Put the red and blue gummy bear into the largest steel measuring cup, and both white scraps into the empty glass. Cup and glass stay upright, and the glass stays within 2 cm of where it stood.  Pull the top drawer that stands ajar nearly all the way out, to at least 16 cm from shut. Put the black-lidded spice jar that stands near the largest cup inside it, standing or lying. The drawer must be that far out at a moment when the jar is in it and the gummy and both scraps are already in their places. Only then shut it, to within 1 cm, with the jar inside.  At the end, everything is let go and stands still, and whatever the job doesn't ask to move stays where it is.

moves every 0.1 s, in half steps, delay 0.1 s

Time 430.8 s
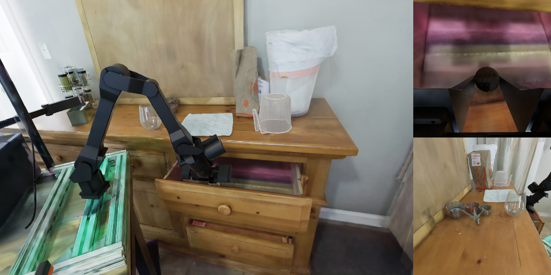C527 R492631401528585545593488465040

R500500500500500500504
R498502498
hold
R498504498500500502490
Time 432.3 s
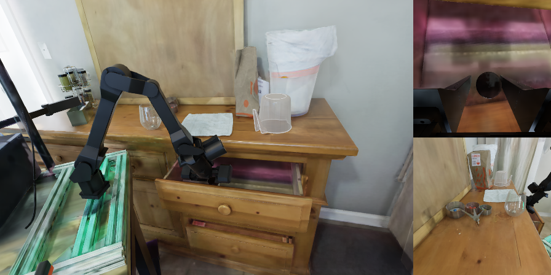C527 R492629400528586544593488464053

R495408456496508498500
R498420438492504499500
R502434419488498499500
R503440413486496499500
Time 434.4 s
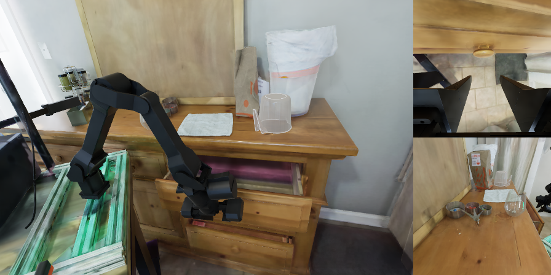C527 R497636358530592525592479468053

hold
hold
hold
R503500512502502498460
R506500523505502493460
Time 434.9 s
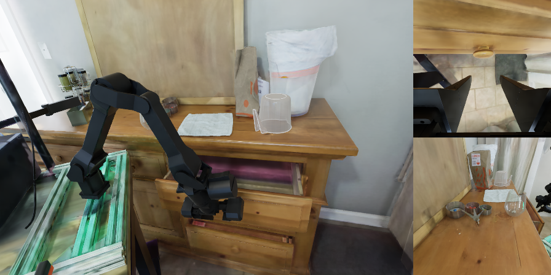C527 R497636359530592525592478467039

R507500529509504491468
R507498529509504491489
R509498529507504491506
R509500529507502491505
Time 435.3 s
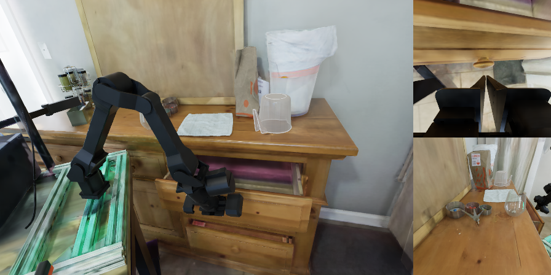C527 R499636365536589529590475464002

R509500527507502491505
R507500527507504491505
R507500531507504491505
R508500533509502491505
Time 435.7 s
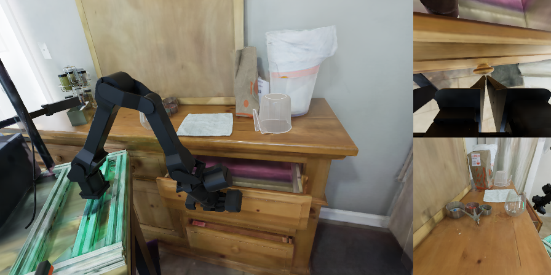C527 R500636370543585531587471460002

R507500531509502491505
R509498531509502491505
R509500531507504491505
R509500531507502491505
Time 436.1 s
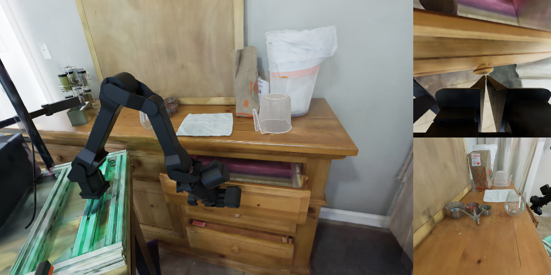C527 R502636376548580535584468456002

R507500531507502491505
R509498529507502491505
R507500529509504491505
R507498525507502493505
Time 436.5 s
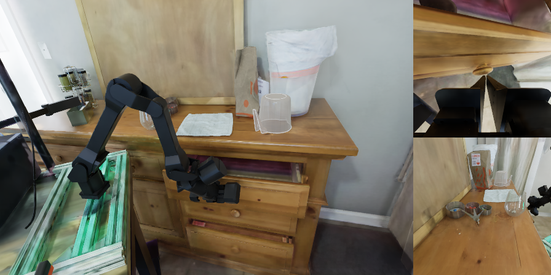C527 R504637382554575538581466453002

R507498525507502493505
R509500527507502491505
R509498531507504489505
R506498523505502493505
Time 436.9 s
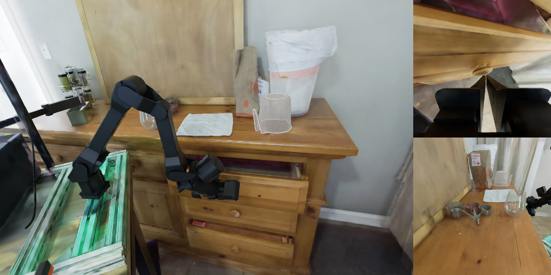C527 R505637387559570540578463449002

R506500523507502493505
R509498527507502491505
R509498533509504491505
R507498525507502493505
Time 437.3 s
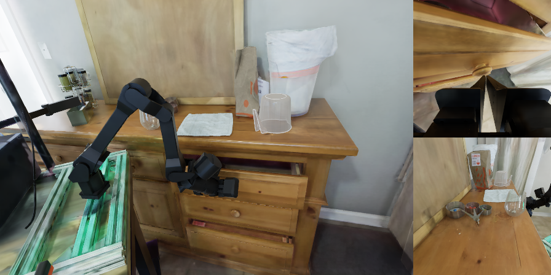C527 R507637392563565541575462446002

R507498525507502493505
R509498525505502491505
R507498529507502491505
R507498525507502491505
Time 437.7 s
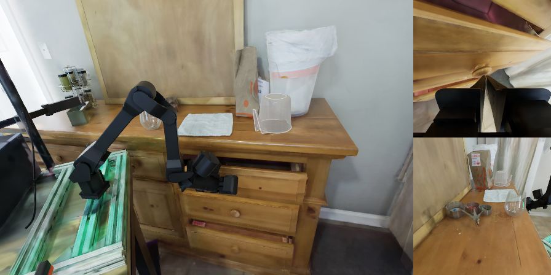C527 R508637397567560543572460443002

R506498521505502493505
R506498521505502493505
R506498519504502496505
R506498519504502496505
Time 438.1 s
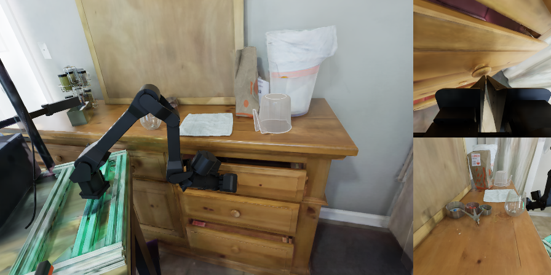C527 R509637400570556544569460440002

R506498517504500496505
R504498516504500496505
R503498514504500496505
R503498512504500498505
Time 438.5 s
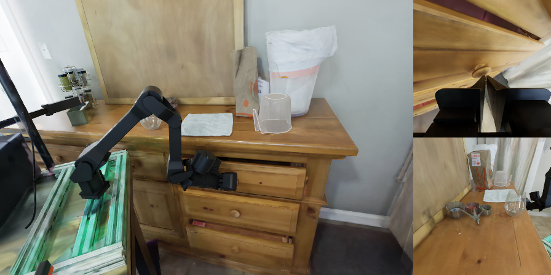C527 R510637403572553544568459439002

R503498512502500498505
R503498512502500498505
R503500512502500496505
R503498512504500496505
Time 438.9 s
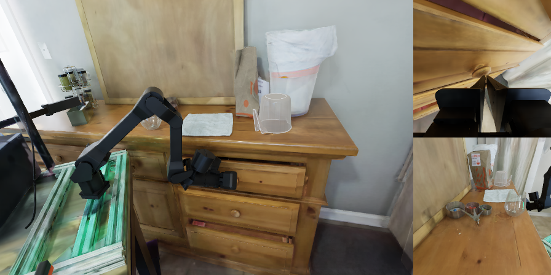C527 R511637405573552545567459438002

R503498512504500496505
R503500510502502498505
R503498512502500498505
R503498512502500498505
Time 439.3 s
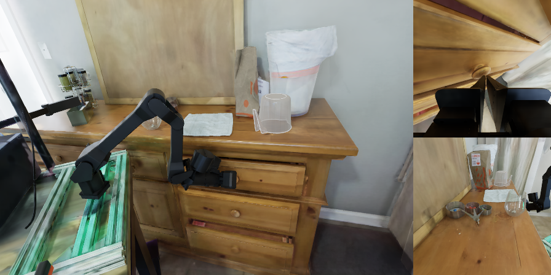C527 R511637407574550545565459437002

R503498512502500498505
R503498510502500498505
R503498508502500498505
R501498506502500498505
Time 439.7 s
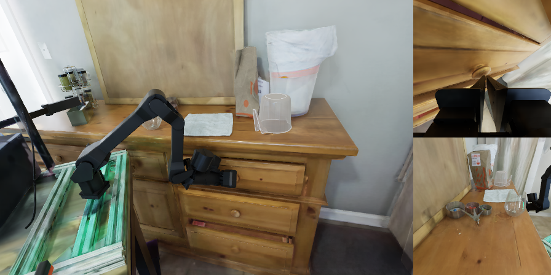C527 R512637408575548545565459436002

R500498502500500500505
R500498502500500500505
R502498502500500498505
R500498504500498498505
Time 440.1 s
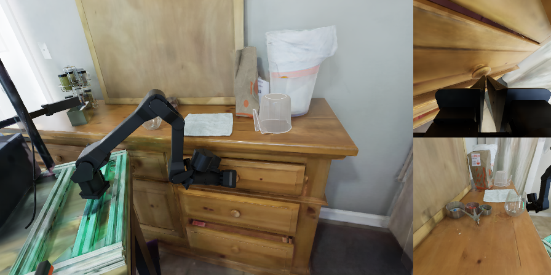C527 R512637408575548545564459436002

R502498502500500500505
R502498502502500500505
R502498502502500500505
R500498502500500500505
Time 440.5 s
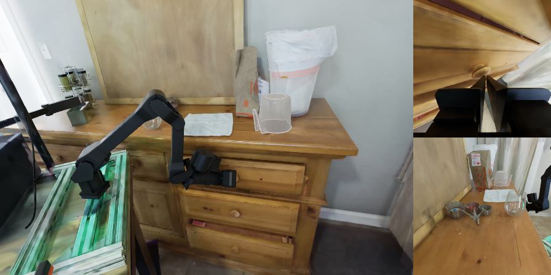C527 R512637408575548545565459436002

R500498502500500500505
R491474467500500500540
R481450430500500500540
R475440418503506512540
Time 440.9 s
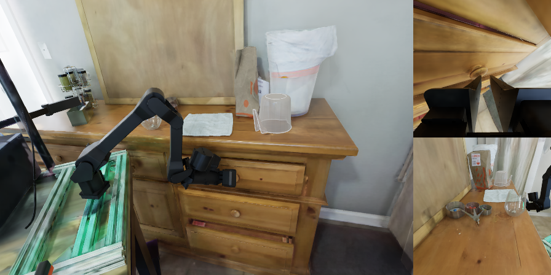C527 R510632402575548545565459435037

R476442424504514524540
R480448442507518529536
R483456452507518531517
R486460459507518531500
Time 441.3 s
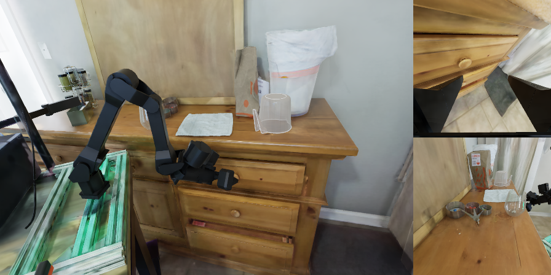C527 R506621390570559540563474427085

R487460457507520531500
R491476475506512517500
R497492490503504506500
hold
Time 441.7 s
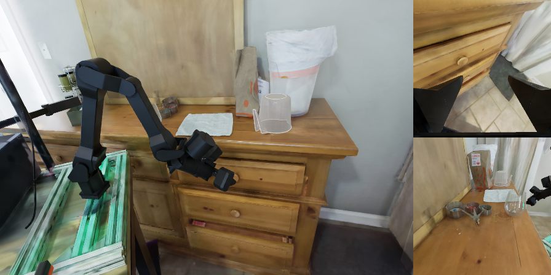C527 R504615385565567536559485421085

hold
hold
hold
hold
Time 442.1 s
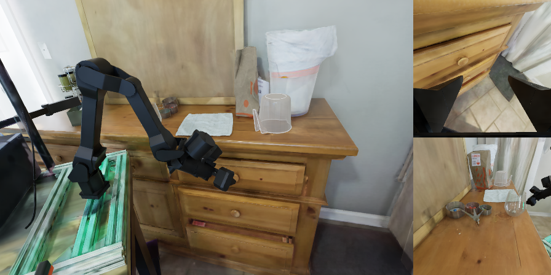C527 R504616385565567536560485421085

hold
hold
hold
hold
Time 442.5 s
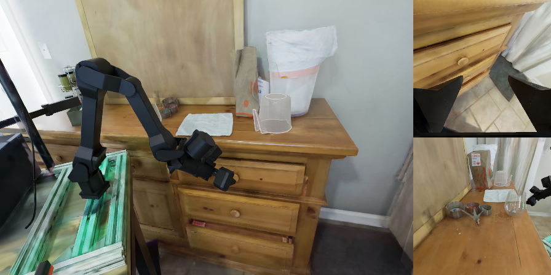C527 R504616385565567536560485421085

hold
hold
hold
hold
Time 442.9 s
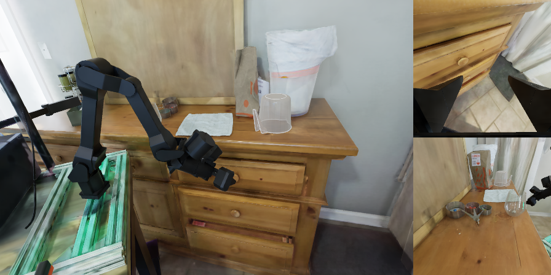C527 R504616385565567536560485421085

hold
hold
hold
hold
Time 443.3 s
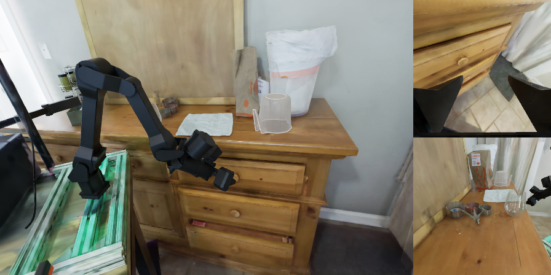C527 R504616385565567536560485421085

done
